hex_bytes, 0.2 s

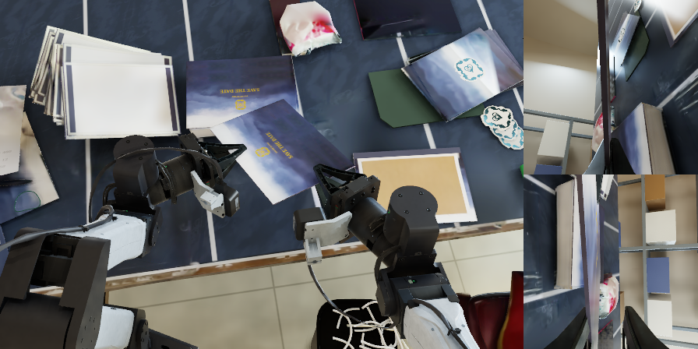R 100 728 310, -56 31 77, -4 -94 35, 22. L -30 772 376, 86 15 49, 5 93 -38, 2. Camera 915, 1 92 40, 100 -1 0

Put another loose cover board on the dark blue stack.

7F37FF6A080E7FD804AA777A7C485681A7307FDFFF
